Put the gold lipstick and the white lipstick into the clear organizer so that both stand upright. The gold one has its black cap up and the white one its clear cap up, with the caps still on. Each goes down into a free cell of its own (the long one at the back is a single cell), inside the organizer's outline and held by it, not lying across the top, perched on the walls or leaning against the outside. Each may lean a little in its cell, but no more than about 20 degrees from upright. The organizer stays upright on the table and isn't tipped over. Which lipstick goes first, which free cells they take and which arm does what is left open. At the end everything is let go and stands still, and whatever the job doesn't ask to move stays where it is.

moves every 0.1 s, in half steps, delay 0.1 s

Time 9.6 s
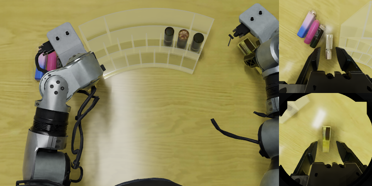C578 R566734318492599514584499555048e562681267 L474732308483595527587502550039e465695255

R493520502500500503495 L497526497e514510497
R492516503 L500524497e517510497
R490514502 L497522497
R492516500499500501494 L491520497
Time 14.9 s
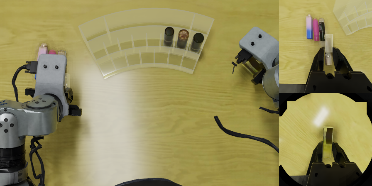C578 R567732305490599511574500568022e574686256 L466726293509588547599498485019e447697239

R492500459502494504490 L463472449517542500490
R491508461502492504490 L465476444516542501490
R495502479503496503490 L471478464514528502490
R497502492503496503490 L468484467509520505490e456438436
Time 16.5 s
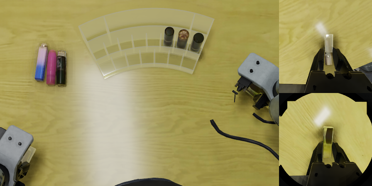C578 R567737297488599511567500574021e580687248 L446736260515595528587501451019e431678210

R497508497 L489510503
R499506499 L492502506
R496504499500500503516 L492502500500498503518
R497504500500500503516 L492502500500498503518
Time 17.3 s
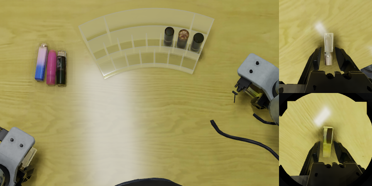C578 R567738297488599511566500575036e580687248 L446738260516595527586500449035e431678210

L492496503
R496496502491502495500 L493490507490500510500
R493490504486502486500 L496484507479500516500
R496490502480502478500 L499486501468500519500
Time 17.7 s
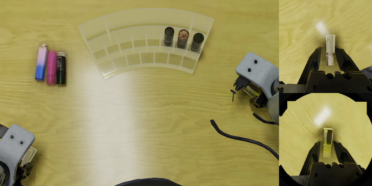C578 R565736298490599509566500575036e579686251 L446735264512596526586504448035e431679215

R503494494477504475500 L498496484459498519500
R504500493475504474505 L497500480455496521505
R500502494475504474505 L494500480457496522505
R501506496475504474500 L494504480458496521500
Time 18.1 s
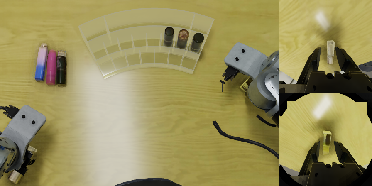C578 R564734300505600497565499576040e573682260 L447733267499600508585505447040e433679230

R503506497475504474500 L499510477458496518500
R503508497477504475500e449478539 L498512482459496519500
R504510498478502474500e443480537 L498512484459494519500
R504510493484504485500 L494510486473494513500
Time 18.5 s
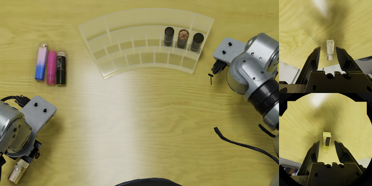C578 R562734301519597485565499576040e565679267 L448734266488598486584503445040e437674243

R508510491491504492500 L490506488487494507500
R507504496 L493502493
hold
L502498504
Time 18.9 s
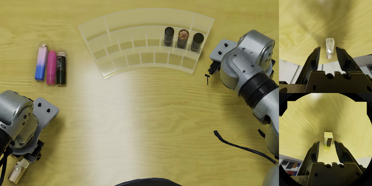C578 R563735299522596481566500575040e562678269 L447735264484596479584502446040e439673247

L500496506
L502496504
L502496504
L502498504
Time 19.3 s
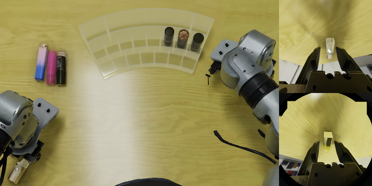C578 R563736299522596481566500575040e562678269 L447735264484596479584502447040e439673247

L500498506
L500498506
L502496507
L500496506
L500496506
L502496507
L502498507
L502496507
L502496507
L502496507
L502496507
L502496507
L502498507
L502498507
L502496507
L502496507
R499510501500502500500 L506504503503492497500
R500518503500506500500 L509512503503488497500
R500520503500506500500 L511514503503488497500
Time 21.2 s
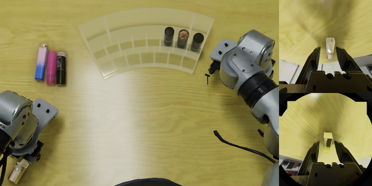C578 R562737300522596481566500575040e561679269 L447736263484596478586502449040e439673247

R504516498 L509510505504492498500
R504508498 L504504507504496498500e500486503
R503504497 L504500507e500484503
L503498506
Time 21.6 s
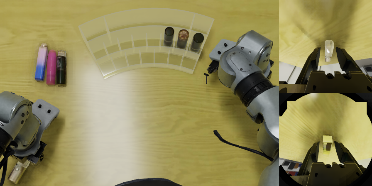C578 R563739300522596480568499573040e559680269 L447738264484597480587504451040e440674247

L506500500
R501502499500502500460 L504496504501498496460
R501502499500502500460 L503496506503498497460
R501502499500502500475 L500496508504498498475
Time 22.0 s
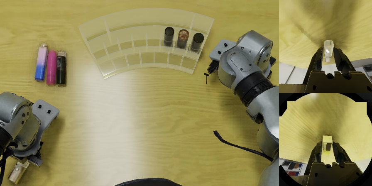C578 R563739300522596481568499573021e559680269 L448738263486596478587502451019e440673247

R500502497499500501480 L497496509503498500482
R500502497499500501480 L502496507503498500482
R500502497499500499480 L500496508503498500482
R500486500506498511490 L503480508514504488490
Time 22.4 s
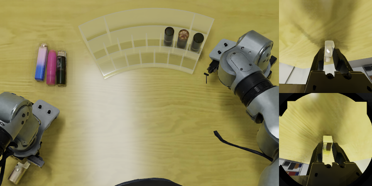C578 R563739300522596481568499573021e561680268 L448738263485596478587502451019e439672245

R499472499513494524490 L504464510523508475490
R486462500519490535490 L513454521532514469490
R478456509522490538490e567468470 L522454529533518468490
R464454515524488539490e553470473 L536454543535518467490
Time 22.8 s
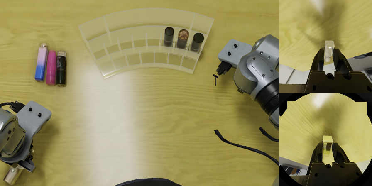C578 R564733300508599490566502575021e570677264 L448732263500600490585495448019e434667239

R458454512522488540490 L541452556537518467490
R452456513522488540490 L548454562537516467490
R454452517525490540490 L547452564536516468490
R455450521525490540490 L547452567536516468490
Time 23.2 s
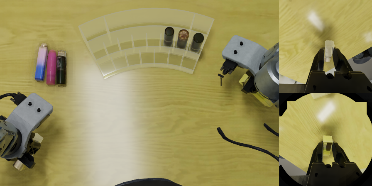C578 R558727301486599501561507579021e577674260 L455725271519598508579489439019e432664234

R455448521525490540490 L545452565537514469490
R457450522526490539490 L545454565539514468490
R458454521526490539490 L545456563537514467490
R460456522526490539490 L544460564536514468490
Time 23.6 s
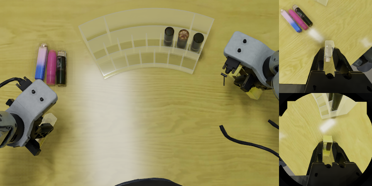C578 R551721303464592512555511583021e581676255 L463719279539589523570487430019e432664232

R460458522526490539490 L543462565536512468490
R460462522528490538490 L543466565536514468490
R458466521526490539490 L543466565537514467490
R459470519526492539490 L540470565539512468490
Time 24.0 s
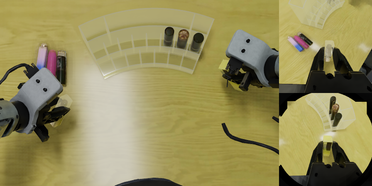C578 R545716306444580521548511587021e582679252 L471716288557575533562487422019e432667234

R462472519526492539490 L538470564539512468490
R462474519526492539490 L538472564539512468490
R465476519526492536490 L534472563537510469490
R479480513519494526490 L520474546528506480490
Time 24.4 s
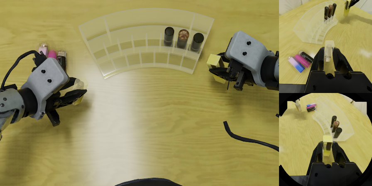C578 R538714308427562527542509590021e581685249 L479715297573555539553490416019e434673238

R483484512518496522490 L514476541525506482490
R483488509516496521490 L515480536525506482490
R480490506515494522490 L518482534524506481490
R487490507512496517490 L508480530521502487490
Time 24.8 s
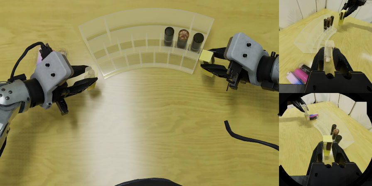C578 R535714310419550530539507592021e579689249 L482715301581543541548493413019e437679241

R492494506512496514490 L506482525518502487490
R490494504510496512490 L506486520517502488490
R489494506512496514490 L506488520517502488490
R489494506512496514490 L506486520517502488490
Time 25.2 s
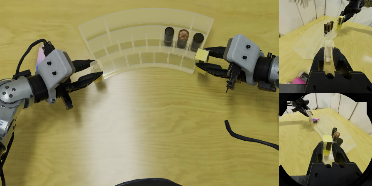C578 R533714310415542531536506593021e577692249 L485715304584534542546496411019e440683243

R489494506512496514490 L508488518517504488490
R493494504510498510490 L503486517515502490490
R497492503507498507490 L498486514511500494490
R499490501506498503490 L493484510508498497490
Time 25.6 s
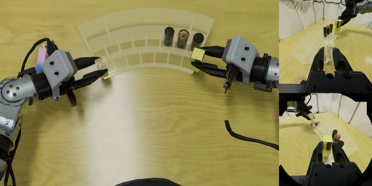C578 R531715311412536531535504594021e575693249 L486716305587528541543499410019e442686244

R500492500 L496484507507498498490
R499490499 L496484507506498497490
R499490499 L496484507506498497490
R499490499 L496484507
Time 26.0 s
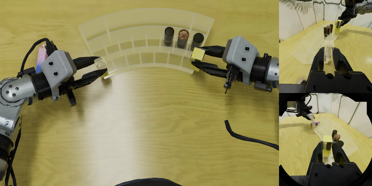C578 R531715311412536531535504594021e574693249 L486716305587527542543499410019e442686244

R499492499 L497484509
R499492499 L497484509
R500492500 L497484509
R499490499 L497484509
R499492499 L497484509
R499490499 L497484509
R499492499 L497484509
R499492499 L497484509
R500492500 L497486506
R499492499 L497490506
R500492500 L500494503
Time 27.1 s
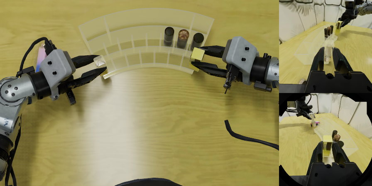C578 R531715311412536531535504594021e574693249 L486715306587526543544500410019e442686245

R499490499 L500494503
R499492499 L500494503
R499492499 L500494503
R499492499 L500494503
R499492499 L500494503
R499492499 L500494503
R499492499 L500494503
R499492499 L500494503
R497492503499500504490 L502496507497500497490
R493494507493500507490 L506498511493500496490
R492494512490500510490 L507502515490502496490
R492498512489500509490 L507504515487502496490
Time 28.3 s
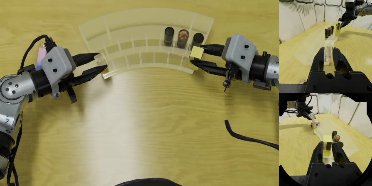C578 R530714313411535531535507593021e573693251 L487715307587526541544497410018e444686246

R493500510489500509490 L503504517487500496490
R493500507490500507490 L500504511489498497490
R496500507492500506490 L500504511491500497490
R499500507496498504490 L497502511
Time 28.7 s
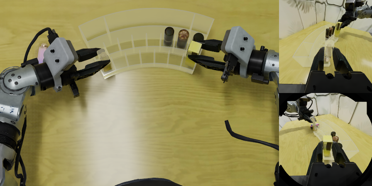C578 R530715315410534529535514593021e571693254 L488716310588527540543490410018e447687249

R500502506 L497504511
R500504503 L496504507
R497508500 L499504504
R497508500 L499506504
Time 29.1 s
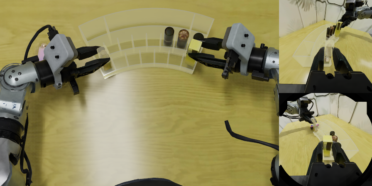C578 R530716315410533528534516593021e570693255 L487717311588527539544489411018e449688251

R497510500 L500508503
R499510499 L499510501
R497512497508500497490 L500510497504500504490
R497512494514500494490 L501514496510500507490
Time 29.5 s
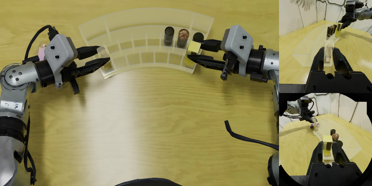C578 R530718315410533528534515593021e569693255 L487719311588526540544489411018e451689251

R496508493515500495490 L504514493510502507490
R494508494514498497490 L506514494510502507490
R494510494511498497490 L506516494510502507490
R496508496508498497490 L504516493509502505490
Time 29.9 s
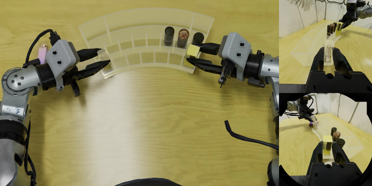C578 R529721314411533531535507593021e569695254 L487721310587527542544496410018e451690250

R498510496507498498490 L504514493507502504490
R497512497 L501518496504502504490
R497514497 L503516497
R497504497 L500512497
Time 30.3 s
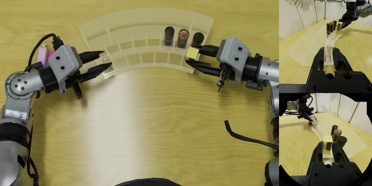C578 R529723314411533532536504593021e568695254 L488723310587526542544500410018e451691250

L498506496
R497498497 L501506496
L501506496
L501504496
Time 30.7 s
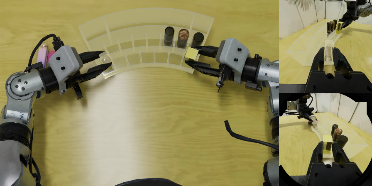C578 R529723314411533533536504593021e567696254 L488723310587526543544501410018e452692250

R497496497 L501504496
R497498497 L501504496
R496496499 L501506496
L501504496
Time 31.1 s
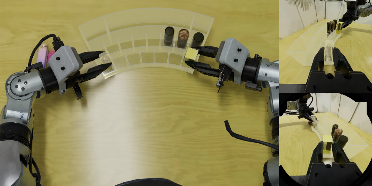C578 R529723314411532532535504593021e567696254 L488723310587526543544501410018e452692250

L501504496
L501504496
L501506496
L501506496
L501506496
L501504496
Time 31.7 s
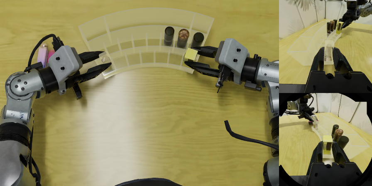C578 R529723314411532532535504594021e567696254 L488723310586527543544501410018e452692250

L501504496
L503504497
L503504497
L501504496
L501504496
L503504497
L503504497
L501504496
L501502496
L503502497
L503504497
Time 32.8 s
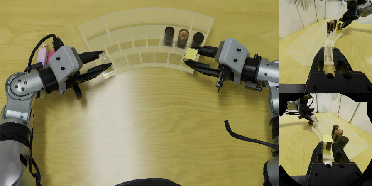C578 R529723314411532532535504594021e567696254 L488723310587526542544501410018e452692250

L501504496
R500500500501500499514 L501504496500500503514
R500500500501500499508 L501504496500500503509
R500502500501500499506 L504504496499502501506
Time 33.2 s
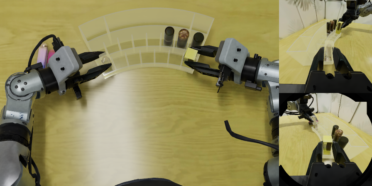C578 R529722314411532532534503594030e567696254 L488723310586526543544501410028e452692250

R501506499 L503506497
R501506499 L501506496
R501506499 L500504497
R511486494 L493482493
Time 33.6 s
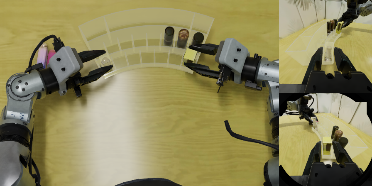C578 R529722314411532532534503594030e569695253 L488724310586527543544501410027e450691249

R520466491 L483464489
R532440486496500496515 L474442481497502506516
R538424486496500493515 L473428477495504509516
R536434488496500490520 L477434478493504510521
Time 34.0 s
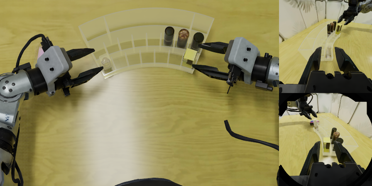C578 R535714312412537531534502594043e574692250 L481715308585531543545503411041e444686246

R527448489494502492512 L488452480490504507514
R517472494496502496507 L495476487493502504507
R508488497 L500490494
R504496501 L504498498
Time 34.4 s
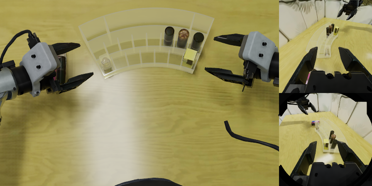C578 R538708310414541530534503594055e580688249 L479709305584536541543501410055e438679243

R506498503
R506498503
R506500503
R506498503
R506498503
R506500503
R507500504
R507500504
R507500504
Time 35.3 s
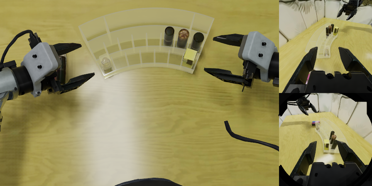C578 R538708310414541530534503594055e580688248 L479709305584536541543501410055e438679243

R506500503
R506498503
R506500503
R504500501
R504500501
R504500501
R504500501
R504500501
R504500501
hold
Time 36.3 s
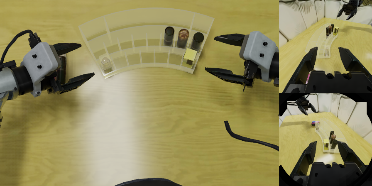C578 R538708310414541530534503594055e580688248 L479709305584536541543501410055e438679243

hold
hold
hold
hold
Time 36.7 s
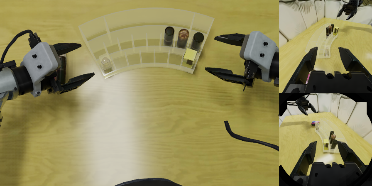C578 R538707310414541530534503594055e580688248 L479709305584536541543501410055e438679243

hold
hold
hold
hold
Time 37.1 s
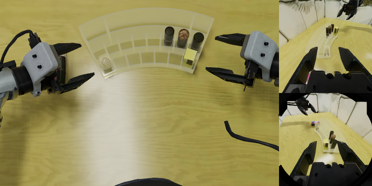C578 R538708310414541531535503594055e580688248 L479709305584536541543501410055e438679243

hold
hold
hold
hold
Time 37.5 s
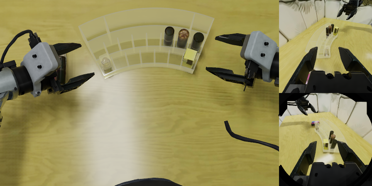C578 R538708310414541531535503594055e580688248 L479709305584536541543501410055e438679243

done
